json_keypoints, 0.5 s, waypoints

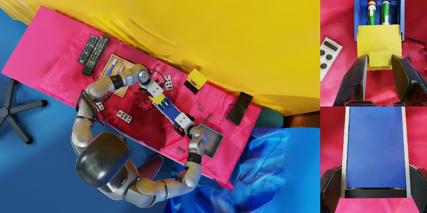R 309 -96 21, 8 62 -78, 99 -13 -1, 66. L 332 76 62, -8 -50 -86, -99 15 0, 28. Camera 184 -74 1131, 11 8 -99, 62 -78 0
{"right": {"points": [299.2, -169.9, 115.2, 265.9, -90.2, 21.4, 351.2, -101.5, 20.9]}, "left": {"points": [341.3, 135.4, 166.1, 308.3, 79.6, 62.4, 355.5, 72.3, 62.3]}}

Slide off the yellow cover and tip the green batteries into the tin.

{"right": {"points": [299.2, -175.9, 115.1, 286.0, -100.8, 19.7, 331.1, -107.4, 19.2]}, "left": {"points": [344.6, 154.6, 180.6, 325.7, 98.0, 76.1, 345.5, 95.1, 76.0]}}
